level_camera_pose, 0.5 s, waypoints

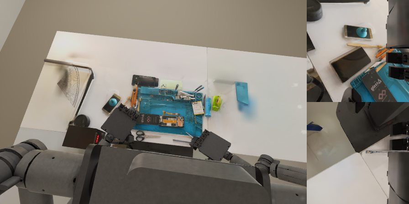R 297 998 -19, 15 95 -27, 8 -28 -96, 72, tips -106 -35 153, -141 -109 146, -122 -133 147, -52 -80 42, -35 -101 41. L -152 885 144, -25 96 10, -10 -13 99, 76, tips -107 43 150, -142 125 146, -117 143 148, -47 84 40, -29 104 40. Camera 1035, 0 96 30, 100 0 0
R574750245515595473508472404072t500500500i500500500m500500500r500500500l500500500 L462721286475596510490487599076t500500500i500500500m500500500r500500500l500500500

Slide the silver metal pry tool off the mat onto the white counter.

R577750248518595474517471406070i500500499 L462721286475596510490487599075
